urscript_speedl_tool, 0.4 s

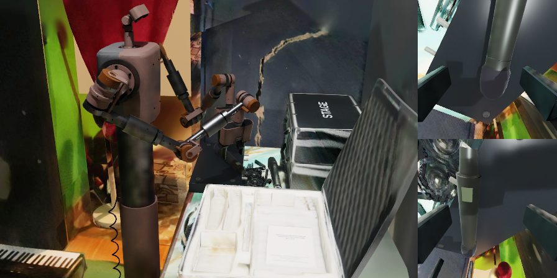R 105 744 1850, -10 96 26, -88 4 -47, 78. L 89 750 2055, -5 100 -2, -87 -5 -50, 78. Camera 883, 0 34 94, 100 0 0

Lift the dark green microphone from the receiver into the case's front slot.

speedl(in_tool([-0.090, -0.087, 0.030, 0.00, -0.16, 0.30]), a=5) # right
rq_move(0) # right
speedl(in_tool([0.048, 0.057, 0.001, -0.03, 0.00, 0.31]), a=5) # left
rq_move(0) # left
